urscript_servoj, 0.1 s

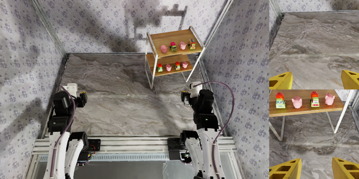R joints -5 31 38 -37 -6 -5, 239 -307 234, 87 3 -50, 5 -100 2, 38. L joints 1 30 39 -38 1 1, 234 312 238, 87 3 -49, 3 -100 0, 59. Camera -167 0 959, 51 -1 -86, -1 -100 0
servoj([-0.0836, 0.5494, 0.6688, -0.6393, -0.1066, -0.0956]) # right
rq_move(151) # right
servoj([0.0224, 0.5247, 0.6797, -0.6652, 0.0193, 0.0170]) # left
rq_move(93) # left

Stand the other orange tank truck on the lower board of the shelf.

servoj([-0.0932, 0.5303, 0.6781, -0.6601, -0.1136, -0.0684]) # right
rq_move(152) # right
rq_move(92) # left
